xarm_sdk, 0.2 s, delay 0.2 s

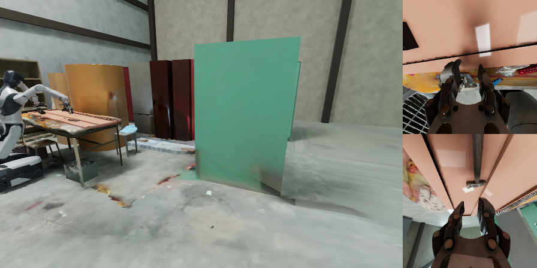R 446 -599 136, 10 -30 -95, 99 3 10, 31. L 426 208 102, 25 15 -96, -30 -93 -22, 35. Camera -1482 -3700 657, 88 39 -28, 40 -92 0
right.set_servo_cartesian([446.2, -598.7, 136.2, 174.0, 17.6, 89.7])
right.set_gripper_position(216)
left.set_servo_cartesian([425.9, 208.3, 101.7, -167.2, -10.7, -20.3])
left.set_gripper_position(245)

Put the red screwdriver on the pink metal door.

right.set_servo_cartesian([446.1, -598.8, 136.2, 174.0, 17.7, 89.7])
right.set_gripper_position(224)
left.set_servo_cartesian([399.1, 161.2, 94.3, -166.0, -7.0, -38.5])
left.set_gripper_position(242)
